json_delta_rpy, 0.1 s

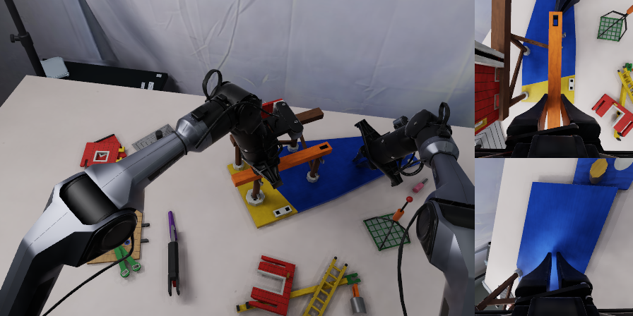R 564 -265 25, 30 32 -90, -67 -60 -44, 8. L 434 -43 126, 20 -25 -95, -84 -54 -3, 22. Camera -16 -55 734, 60 10 -79, 16 -99 0

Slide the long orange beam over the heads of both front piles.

{"right": {"position": {"x": 0.6, "y": -2.1, "z": 16.5}, "rotation": {"roll": -0.2, "pitch": -0.3, "yaw": -0.1}}, "left": {"grip": 0.00}}
